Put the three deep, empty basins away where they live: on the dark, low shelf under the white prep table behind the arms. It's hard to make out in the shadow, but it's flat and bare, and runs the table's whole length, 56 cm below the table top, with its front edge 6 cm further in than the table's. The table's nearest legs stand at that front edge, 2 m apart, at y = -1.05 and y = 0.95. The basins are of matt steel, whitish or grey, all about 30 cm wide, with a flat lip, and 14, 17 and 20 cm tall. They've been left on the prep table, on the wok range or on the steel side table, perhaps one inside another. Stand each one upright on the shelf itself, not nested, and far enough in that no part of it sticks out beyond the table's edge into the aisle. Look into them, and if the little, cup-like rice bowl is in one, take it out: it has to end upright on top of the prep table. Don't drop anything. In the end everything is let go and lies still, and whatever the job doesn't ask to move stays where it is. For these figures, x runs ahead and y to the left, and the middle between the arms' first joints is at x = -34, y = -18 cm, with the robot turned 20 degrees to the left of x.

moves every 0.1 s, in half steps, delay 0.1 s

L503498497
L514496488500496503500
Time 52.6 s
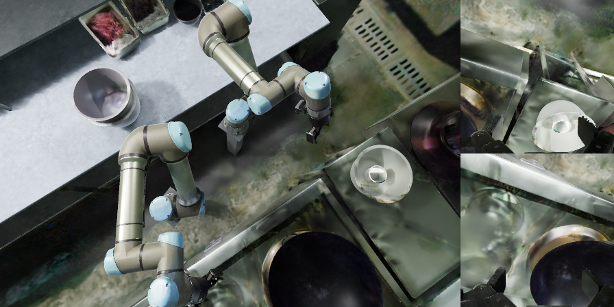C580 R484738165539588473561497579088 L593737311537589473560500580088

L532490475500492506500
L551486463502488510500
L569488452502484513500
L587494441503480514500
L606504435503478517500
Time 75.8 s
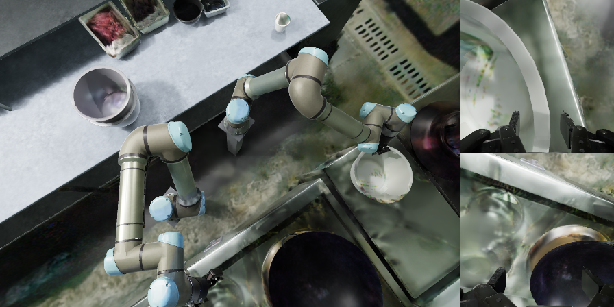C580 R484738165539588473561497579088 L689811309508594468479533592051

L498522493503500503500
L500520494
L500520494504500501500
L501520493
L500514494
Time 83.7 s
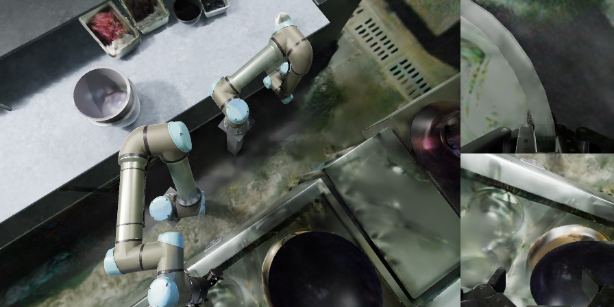C580 R484738165539588473561497579088 L585928466501598519490519402018

L364594526509436502490
L373584516510442504490
L383572509511450502490
L395562504510456501490
L409550501507462501490
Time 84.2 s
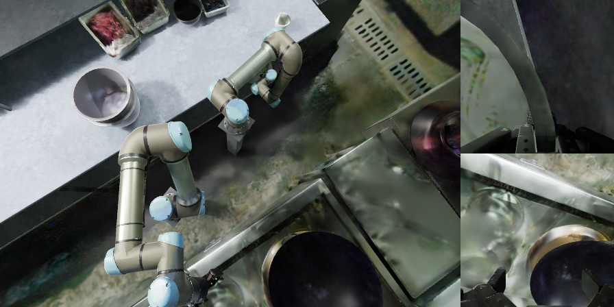C580 R484738165539588473561497579088 L556947470490596525532527409018

L428540499507470501490
L448528498506478503490
L467518497504488501490
L486508501501494501490
L494502500
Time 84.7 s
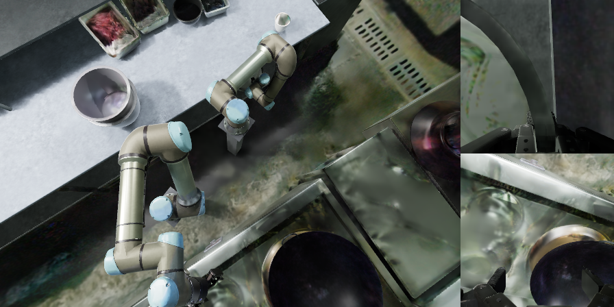C580 R484738165539588473561497579088 L545953469486595526546530416018

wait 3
L499506501
L499512501
L500518500
L499520499
L500520500
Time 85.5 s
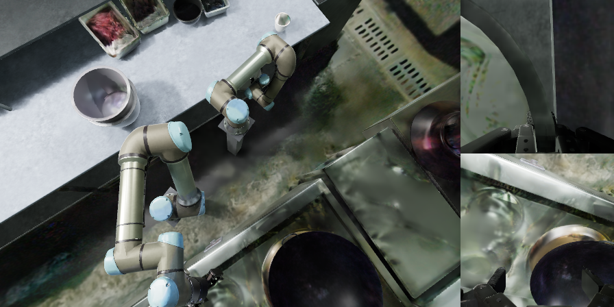C580 R484738165539588473561497579088 L545955470485595526546530417018

L500518500
L500512500500500500525
L499506499500500500525
L500502500500500500525
L499500499500500500516
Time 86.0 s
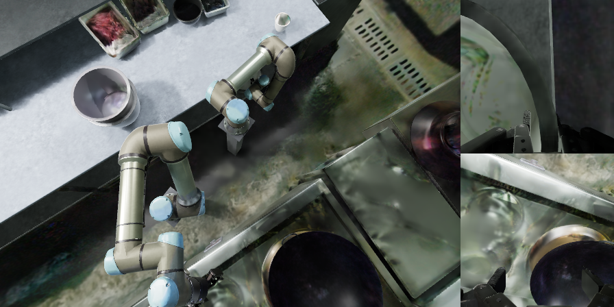C580 R484738165539588473561497579088 L545957470485595526546530417038

hold
hold
hold
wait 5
L500492500507500504510
L500482500514500508510
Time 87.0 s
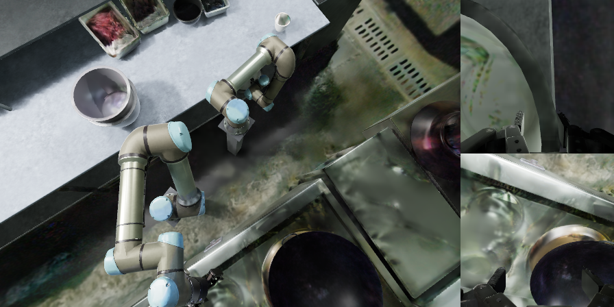C580 R484738165539588473561497579088 L545957470485595527546531417042

L503476500520500511519
L503474500522500512510
L503474500522500512518
L501474499522500512510
L505476494517500511511
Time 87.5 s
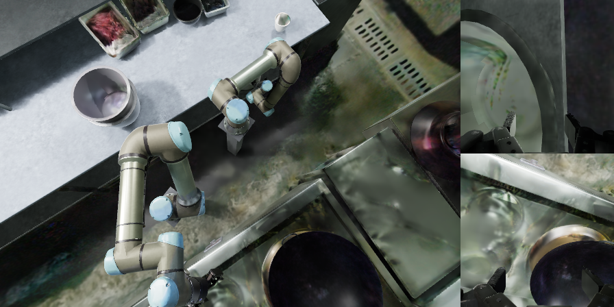C580 R484738165539588473561497579088 L545951470476587542543549424069

L508476488516500509500
L511476485514500508500
L511474485517500508500
L509476487516500509500
L508476486516502509500
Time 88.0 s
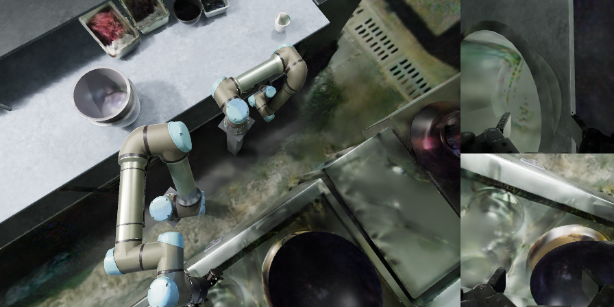C580 R484738165539588473561497579088 L547946467470579553539561431072

L509476487514502508500
L511476485514500508500
L505486491509500505500
L506492497
L504498501
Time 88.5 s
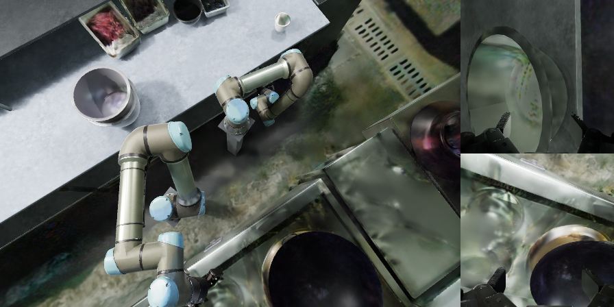C580 R484738165539588473561497579088 L548942465467573560535569436072

hold
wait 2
L511496491
L534490466
L561480431
L574472405
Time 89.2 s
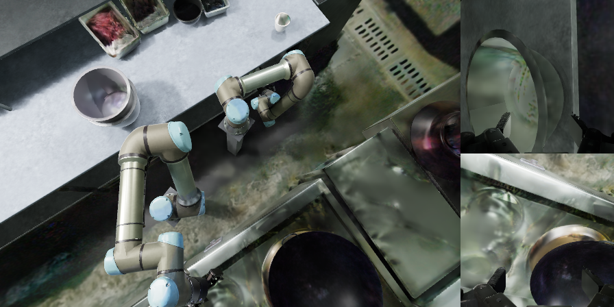C580 R484738165539588473561497579088 L553941459466573560535569436072

L568464397
L552466409
L533474438
L515488473
L505494494
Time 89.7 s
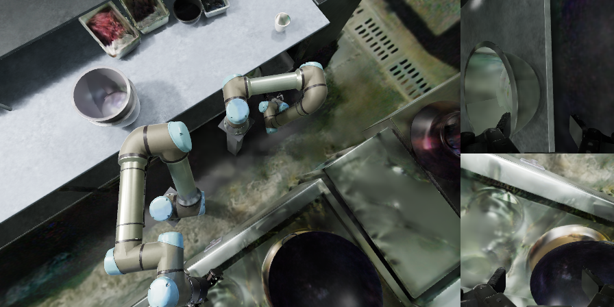C580 R484738165539588473561497579088 L563935441467573560535569436072

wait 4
R494502495500502500500
R474506478500508503500
R444516454502516507500
R410524433503526511500
R378532420506532514500
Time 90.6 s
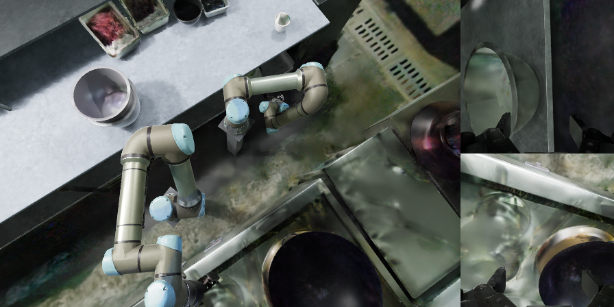C580 R476740158534589470568499574088 L563934441467573560535569436072

R345536414509540517500
R316542419511544518500
R289542430512550519500
R268544454515552519500
R253546478521556519500
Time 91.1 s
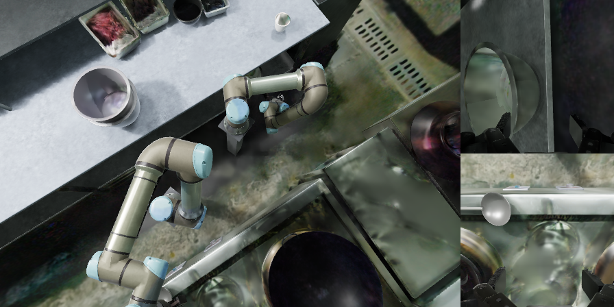C580 R433749141510595470589505545088 L563934441467573560535569436072

R246548513523556516500
R245546542525556515500
R255542573525556512500
R272540599526554510500
R295538621526552505500
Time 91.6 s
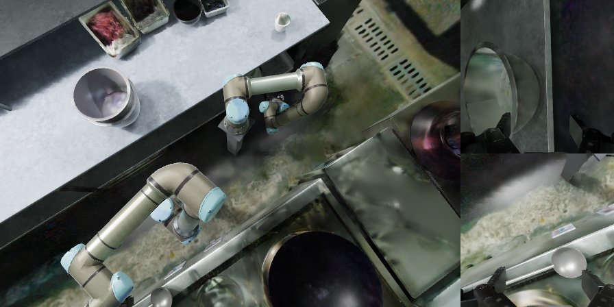C580 R377759151489599490599511504088 L563934441467573560535569436072

R320534636526548502500
R348530643523546499500
R378524641520540499500
R406522628518534498500
R431518610514528497500
